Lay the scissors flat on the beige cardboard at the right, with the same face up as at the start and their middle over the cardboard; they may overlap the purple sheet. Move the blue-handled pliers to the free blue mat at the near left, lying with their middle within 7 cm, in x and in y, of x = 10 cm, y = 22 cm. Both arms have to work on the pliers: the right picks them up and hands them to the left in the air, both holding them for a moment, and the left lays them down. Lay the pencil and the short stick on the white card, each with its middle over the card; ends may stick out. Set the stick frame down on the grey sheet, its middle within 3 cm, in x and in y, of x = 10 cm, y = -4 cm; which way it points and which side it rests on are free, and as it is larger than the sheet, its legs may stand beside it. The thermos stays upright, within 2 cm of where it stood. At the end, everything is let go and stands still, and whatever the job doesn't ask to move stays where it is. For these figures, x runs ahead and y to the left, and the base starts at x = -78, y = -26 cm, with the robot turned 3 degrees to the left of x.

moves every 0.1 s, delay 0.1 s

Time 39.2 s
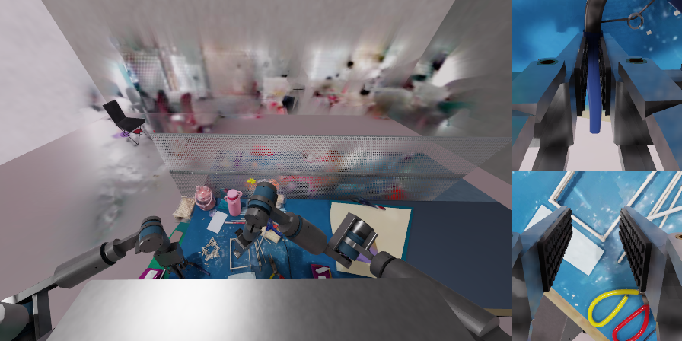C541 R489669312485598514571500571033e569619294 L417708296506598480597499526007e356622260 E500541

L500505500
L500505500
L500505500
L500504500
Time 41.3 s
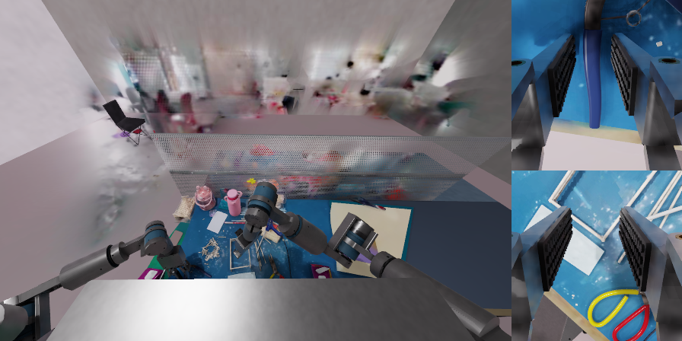C541 R489669312485598514571500571033e569619294 L417715295506598480596499526027e356622259 E500541

hold
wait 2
L500494500
L500488500
L500487500
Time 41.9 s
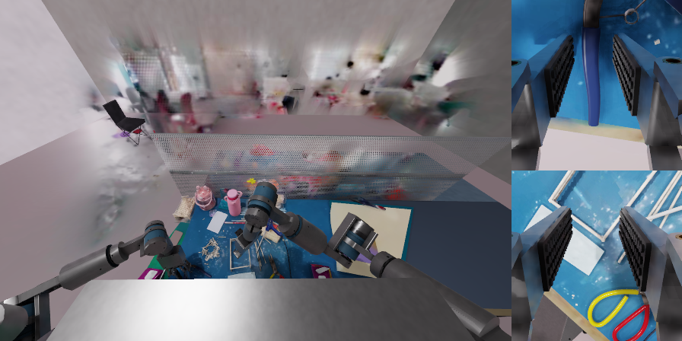C541 R489669312485598514571500571033e569619294 L417714296506598480596499526028e356622260 E500541

L499487500
L499486500
L500492501
hold
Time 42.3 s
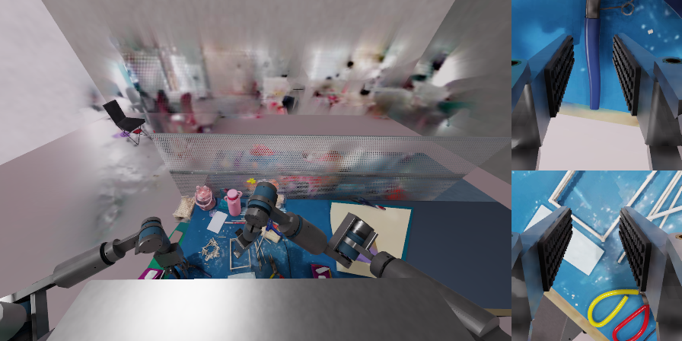C541 R489669312485598514571500571033e569619294 L417708296506598480597499526028e355621260 E500541

hold
hold
R509512503500504500500e508507496
R532541507498516501500e531526483
R561573506496527500500e556543465
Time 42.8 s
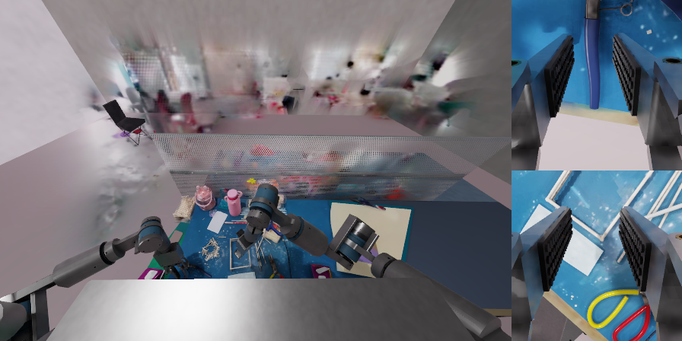C541 R492673313485598515575501567033e573623291 L417708296506598481596499526028e355621261 E500541

R582588495496530498500e568545449
R583580484498527496500e564535446
R559552481499516496500e542519461
R524520490499505498500e517507484
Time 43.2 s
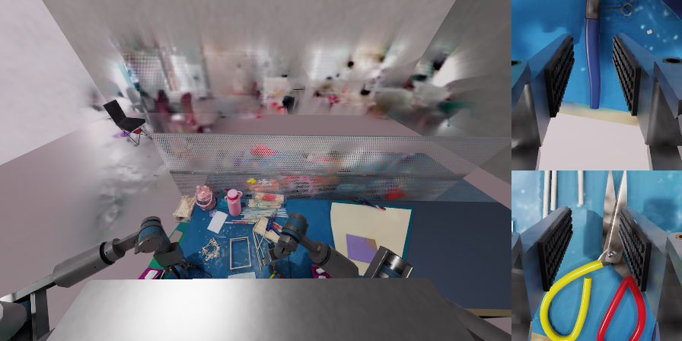C541 R523705310495599515595500532033e597638275 L417708296506598481597499526028e355621261 E500541

R504504498
hold
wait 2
R499503502
R499505503500501500500
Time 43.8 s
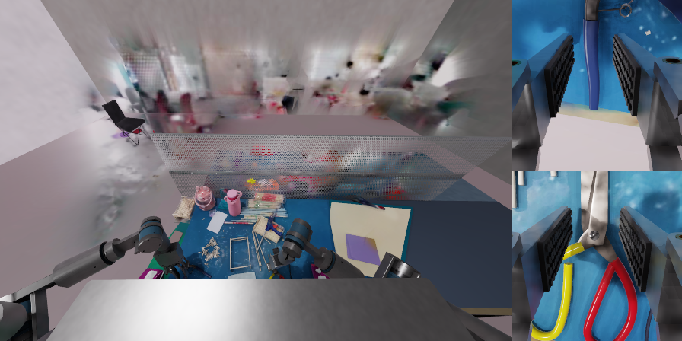C541 R527709308496599514595499530033e600640271 L417708296506598481597499526028e355621261 E500541

R499505503500502501500
R499504502
R500504500
R500504500
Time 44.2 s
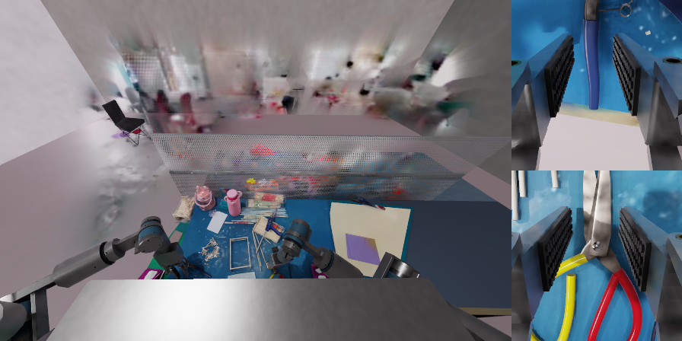C541 R526710310495599515596500528033e600640271 L417708296506598481597499526028e355621261 E500541

R500504500e496503493
R500505500e496503492
R499505499
R500504500
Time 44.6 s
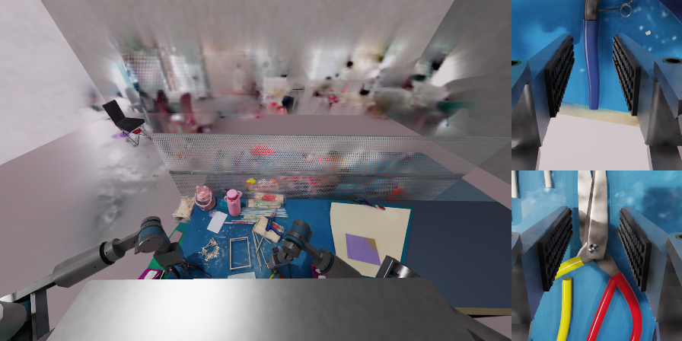C541 R526712310496599515596500527033e600640269 L417708296506598481597499526028e355621261 E500541

R500504500
R500504500
R500504500
R500504500
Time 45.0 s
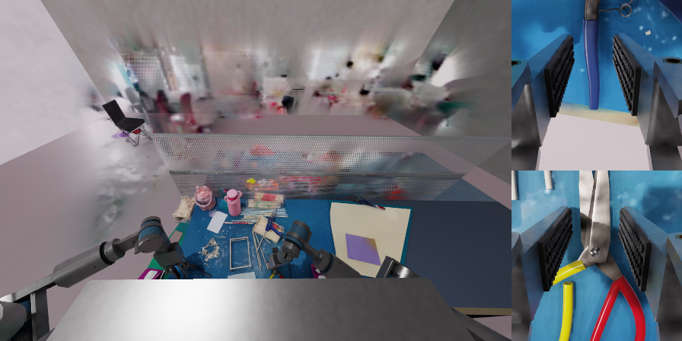C541 R526714311495599515596501527033e600641268 L417708296506598481597499526028e355621261 E500541

R500504500
R500504500
R500502500e497502495
R500501500e497502495
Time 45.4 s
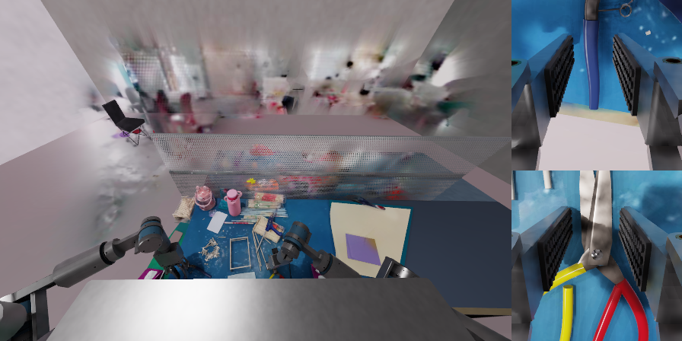C541 R526715311495599515596501527033e600641268 L417708296506598481597499526028e355621261 E500541

hold
hold
hold
R500500499500500499467
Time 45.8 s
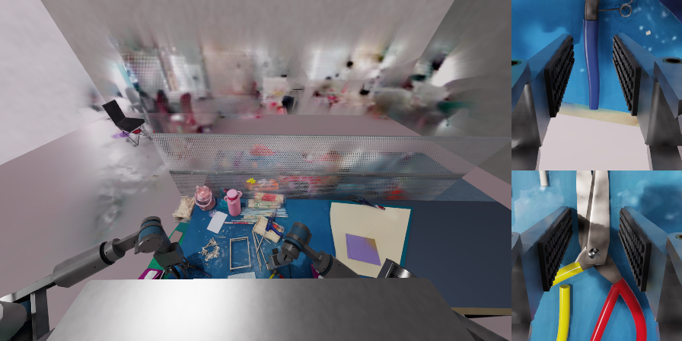C541 R526716310495599515596500527033e600641266 L417708296506598481597499526028e355621261 E500541

R500500500500500499467
R500500500500500500481
R500500500500500500488
R500500500500500500488
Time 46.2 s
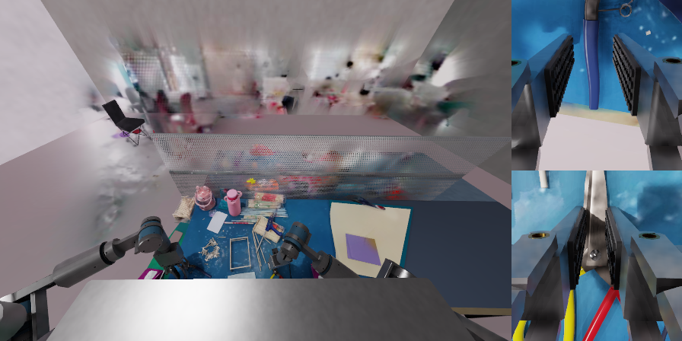C541 R526715311496599515596500527013e599641267 L417708296506598481597499526028e355621261 E500541

R500500500500500500488
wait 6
R498491501e498499502
R495468504e491497510
R494444504e484493517
R496430503e480491522
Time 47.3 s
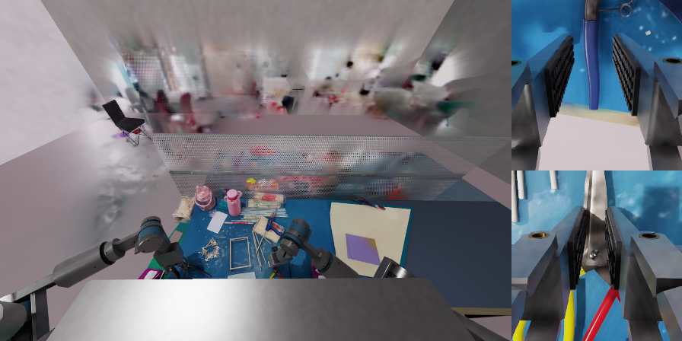C541 R525706311496599514596500527013e596640269 L417708296506598481597499526028e355621261 E500541

R500430499e480489522
R503442497e483490518
R504464497e490493511
R502487499e497498504
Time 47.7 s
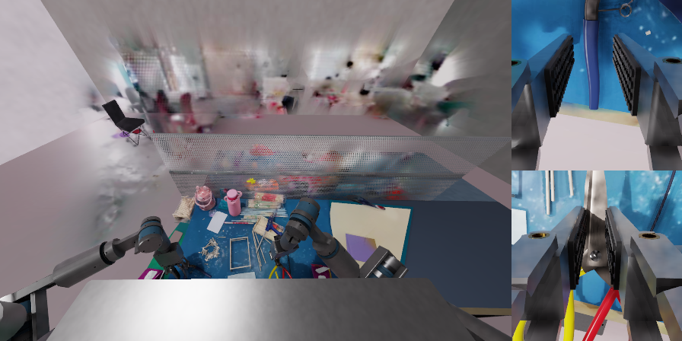C541 R526680310496599515596500527013e588636277 L417708296506598481597499526028e355621261 E500541

R500498500
hold
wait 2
R506504506e506501500
R523514523498502499490e518501502
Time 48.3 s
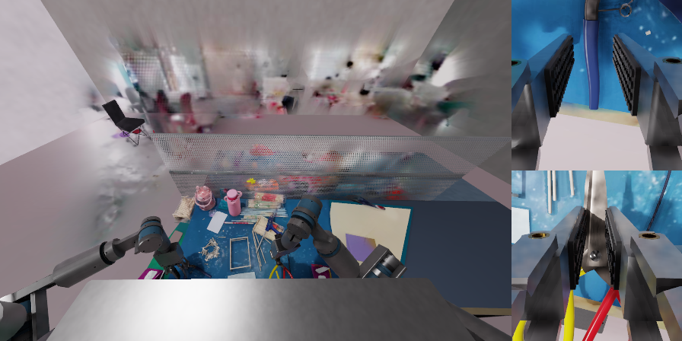C541 R526678310496599515596500528013e589635278 L417708296506598481597499526028e355621261 E500541

R548526544495506498490e533499504
R575535561494509498490e546497505
R601537571495511499490e556494503
R625534573497514500490e562490501
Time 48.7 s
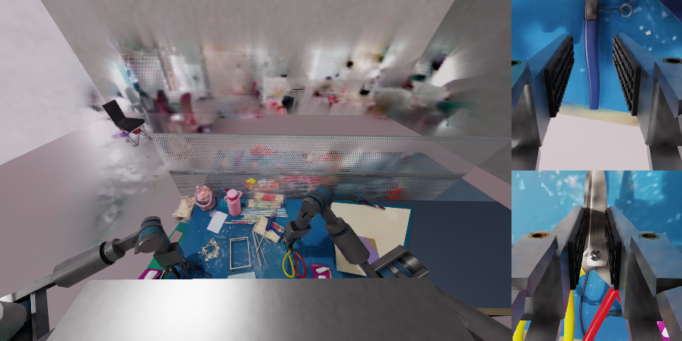C541 R550690332499600508598500520013e603634280 L417708296506598481597499526028e355621261 E500541

R643527566500516501490e564485497
R653516555503516501490e562481494
R650505541505515500490e556479492
R633497526506513499490e547479491
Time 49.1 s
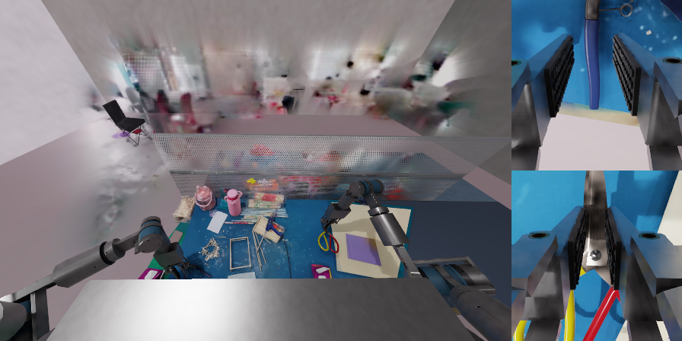C541 R611701360499600509600501499013e629628279 L417708296506598481597499526028e355621261 E500541

R605493514505510499490e535482492
R563494505503506499490e520489495
R522497502e507496497
R503499501
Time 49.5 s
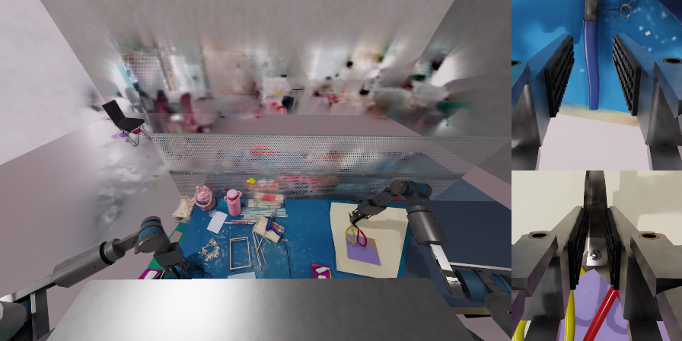C541 R648698366502599515599500486013e642622277 L417708296506598481597499526028e355621261 E500541

hold
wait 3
R499506500
R499510500
R499510500
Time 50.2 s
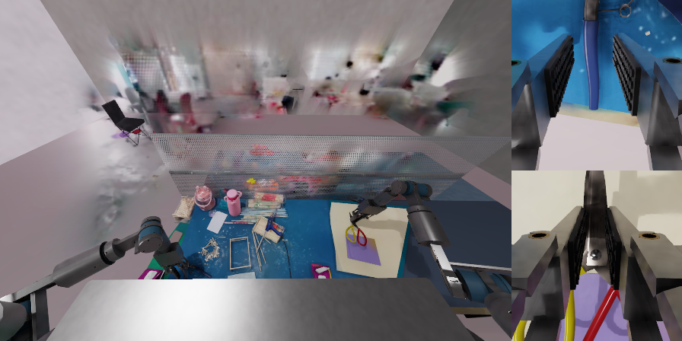C541 R648699367502599516599500486013e642622277 L417708296506598481597499526028e355621261 E500541

R500510500
R500509500
R499508500
R499506500
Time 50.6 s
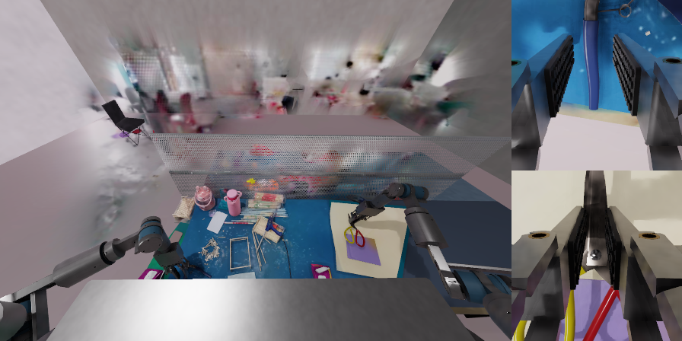C541 R648703367502599516599501486013e642623276 L417708296506598481597499526028e355621261 E500541

R500505500
R500506500
R499506500
R499505500
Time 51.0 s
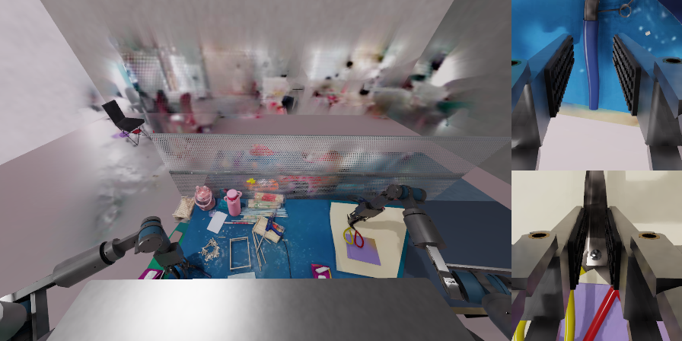C541 R648705367502599516599501486013e641623276 L417708296506598481597499526028e355621261 E500541

R500504500
R500504501
R500504501
R500504500
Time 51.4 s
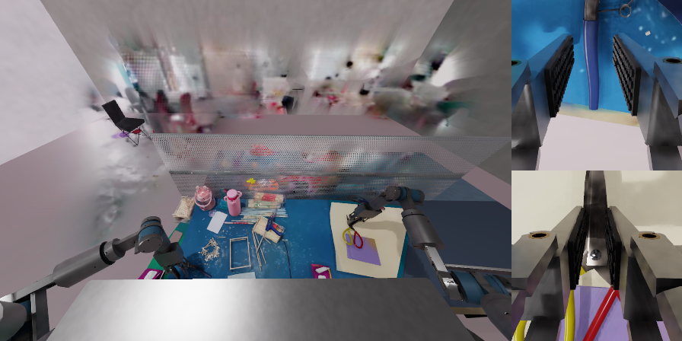C541 R648707367502599516599501486013e641623276 L417708296506598481597499526028e355621261 E500541

R500504500
R499504500
R499505500
R500505500500499500490
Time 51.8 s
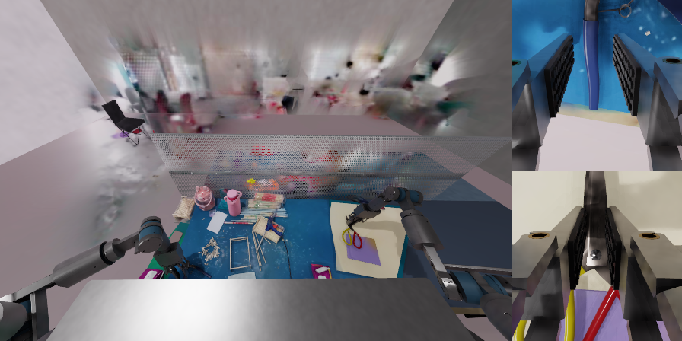C541 R648709367502599516599501486013e640624276 L417708296506598481597499526028e355621261 E500541

R500504500
R500503500
R499502500
hold
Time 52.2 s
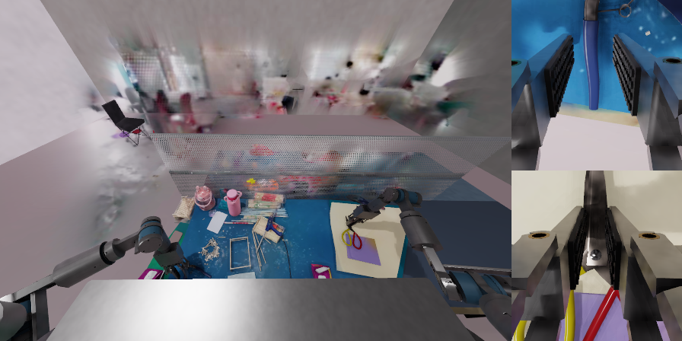C541 R648711367502599516599500487013e640624276 L417708296506598481597499526028e355621261 E500541

hold
hold
R500500500500500500524
R500500501500500500524
R500500500500500500519
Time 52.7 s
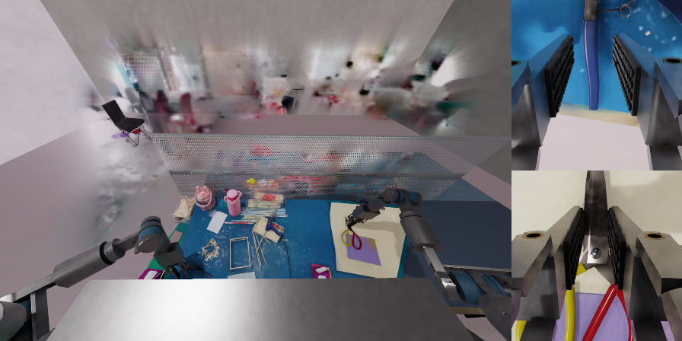C541 R648711367502599516599500487024e640624276 L417708296506598481597499526028e355621261 E500541

hold
hold
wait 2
R500494500
R500488501
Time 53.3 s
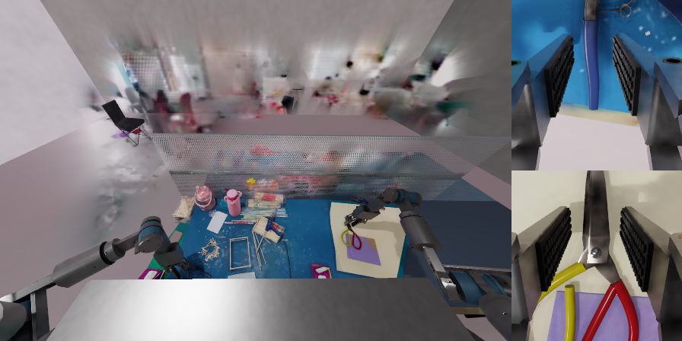C541 R647710367502599516599500487034e640624276 L417708296506598481597499526028e355621261 E500541

R500487501
R500487500
R500491500
R500491500
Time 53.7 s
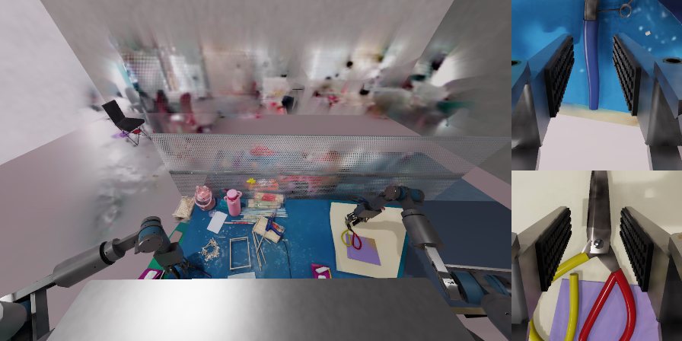C541 R647706366502599515599500488034e641623276 L417708296506598481597499526028e355621261 E500541

R500488500
R500486501
R500486501
R500491500
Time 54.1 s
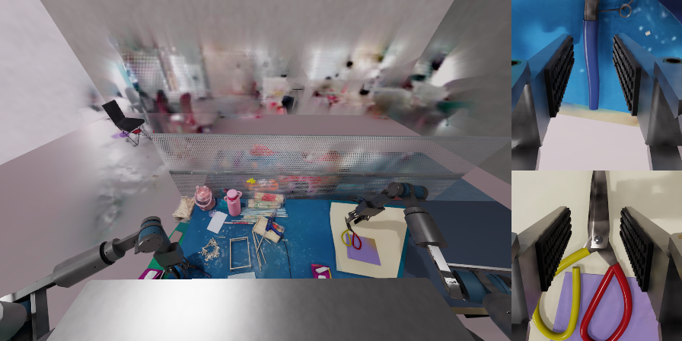C541 R647701366502599515599500488034e642623276 L417708296506598481597499526028e355621261 E500541

R500497500
hold
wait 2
L504501502e504503501
L513504507501500500500e515510505
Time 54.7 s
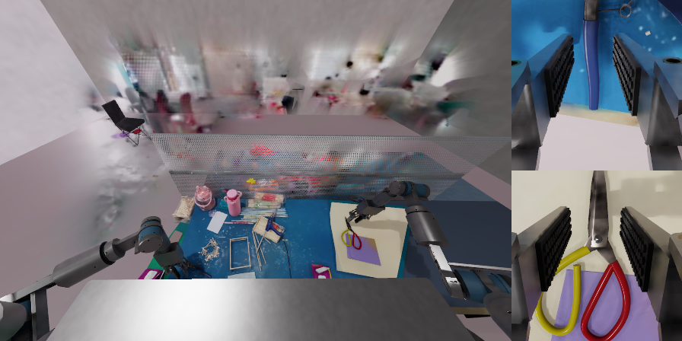C541 R647699367502599515599500488034e642622277 L417708296506598480596499526028e357622261 E500541

L527506514502501500500e528518509
L540505521504502501500e542524514
L551502526505503501500e553525517
L559497528506504501500e562522519
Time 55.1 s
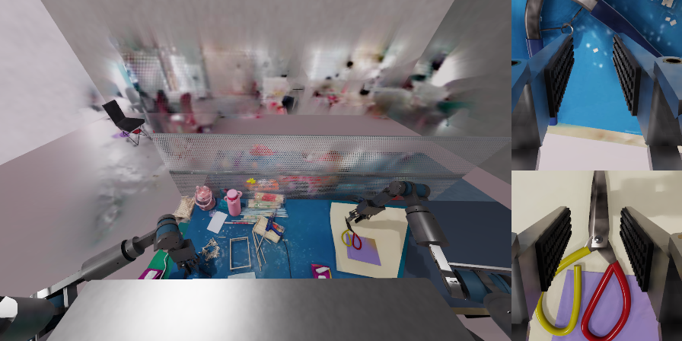C541 R647699367502599515599500488034e642622276 L430710303505599484597499525028e370629266 E500541

L563490529507504501500e566517519
L563483529507504501500e567510519
L560478527507504501500e563504518
L552476523507504501500e555499515
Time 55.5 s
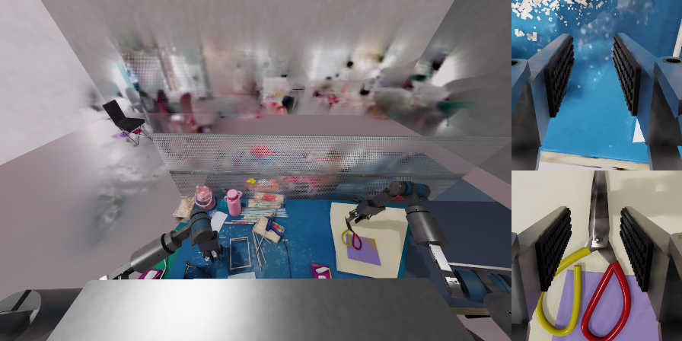C541 R647699367502599515599500488034e642622276 L456705316502600494598500519028e396635274 E500541

L540479517505503501500e542497510
L523486509503501500500e525497506
L510494503e508499502
hold
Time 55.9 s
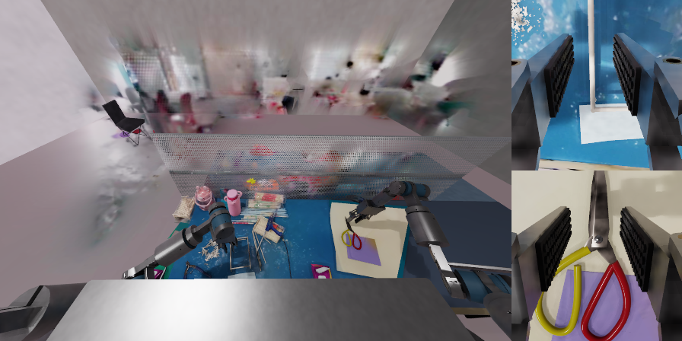C541 R647699367502599515599500488034e642622276 L470698322501600500599499515028e412634278 E500541

hold
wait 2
L499504500
L499508500
L499508500
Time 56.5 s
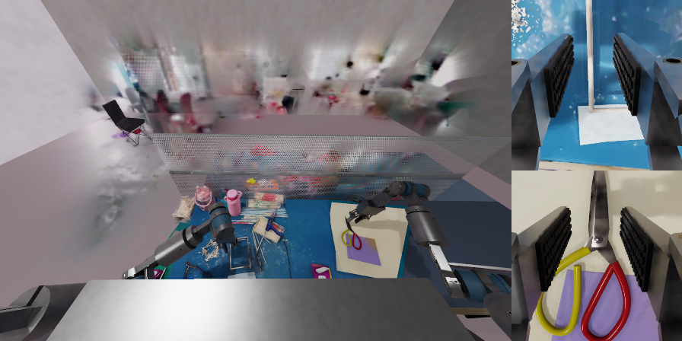C541 R647699367502599515599500488034e642622276 L470699322501600500599499516028e412635278 E500541

L499508500e505504492
L500507500e506505491
L500506499
L500505500
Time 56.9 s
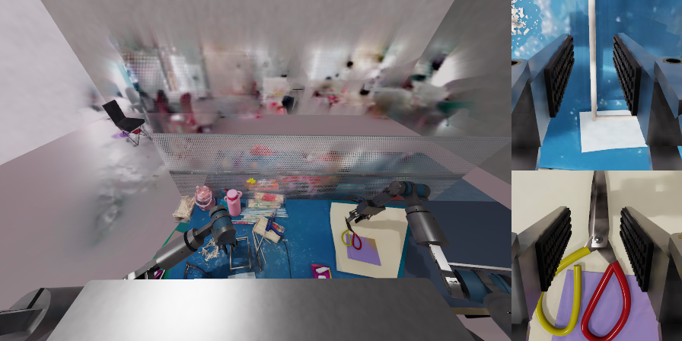C541 R647699367502599515599500488034e642622276 L470702322500600500599500515028e413636276 E500541

L500505500
L500505500
L499504499
L499504499e504503494
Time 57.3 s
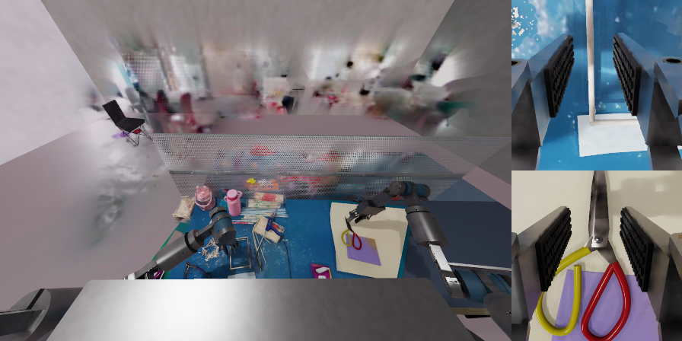C541 R647699367502599515599500488034e642622276 L470704322501600500599499515028e413636275 E500541

L500504500e505503493
L501504500
L500504500
L500504500
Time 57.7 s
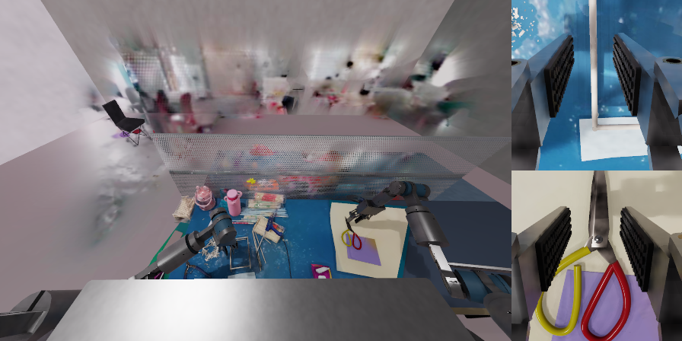C541 R647699367502599515599500488034e642622276 L469706322500600500599500515028e414637273 E500541

L500505500
L500504500
L499504499
L499503500
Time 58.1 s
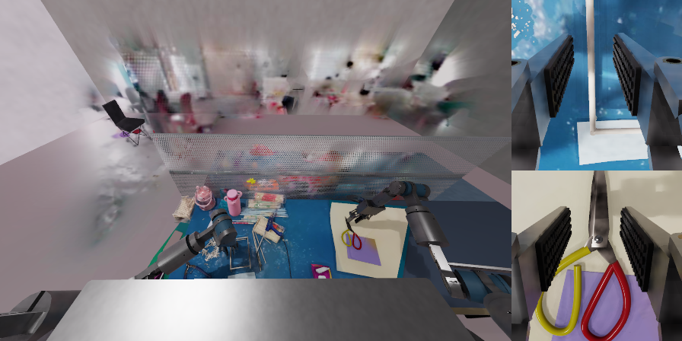C541 R647699367502599515599500488034e642622276 L470707322501600500599499515028e413637273 E500541

hold
hold
hold
hold
L500500500500500500472
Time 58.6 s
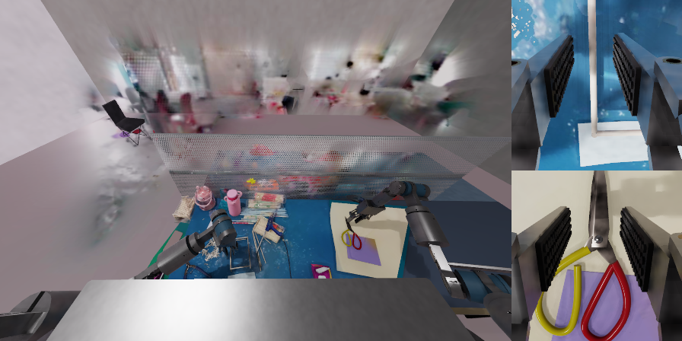C541 R647699367502599515599500488034e642622276 L469708322501600500599499515028e413637272 E500541

L500500500500500500472
L500500500500500500485
hold
hold
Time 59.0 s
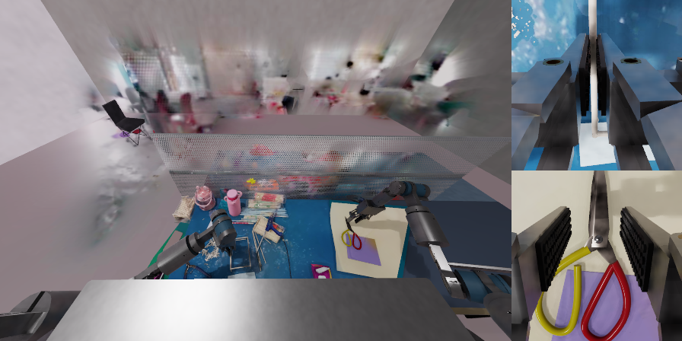C541 R647699367502599515599500488034e642622276 L469708322501600500599499515004e413637272 E500541

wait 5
L500494500
L500488500
L500487500
L500491500
L501496500
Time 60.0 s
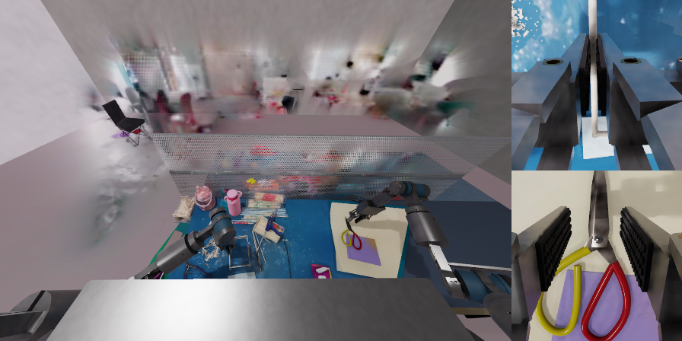C541 R647699367502599515599500488034e642622276 L469704322500600501599500515004e414637273 E500541

hold
hold
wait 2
L502502491e503504492
L506505469500501501496e508511472
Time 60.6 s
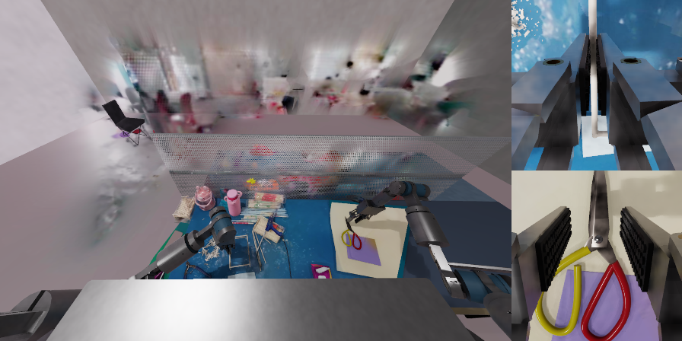C541 R647699367502599515599500488034e642622276 L469704321500600501599500515004e415638271 E500541

L511506446e514517451
L513502436e516517440
L511497441500499499496e514512442
L507496460e509506460
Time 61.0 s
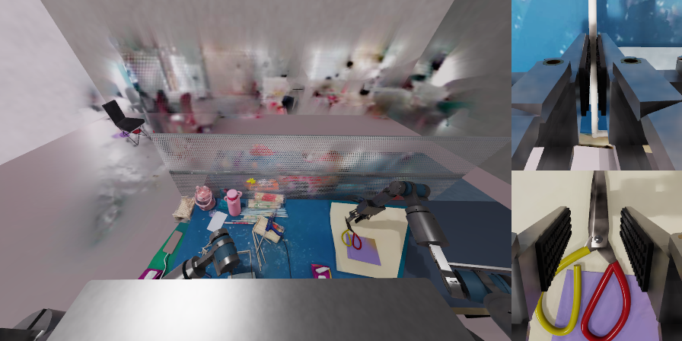C541 R647699367502599515599500488034e642622276 L474704300500600501599500515004e420643255 E500541

L502499484e503502484
L501500497
hold
hold
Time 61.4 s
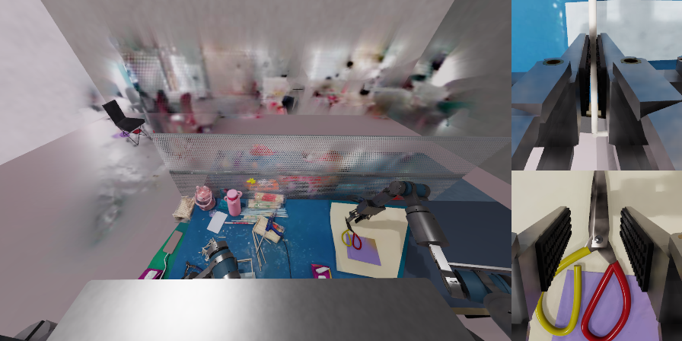C541 R647699367502599515599500488034e642622276 L476704293500600501599499515004e422644246 E500541

hold
L499502501
L499503501
L500503500
L500504500500499500496
L499504500
L499504500
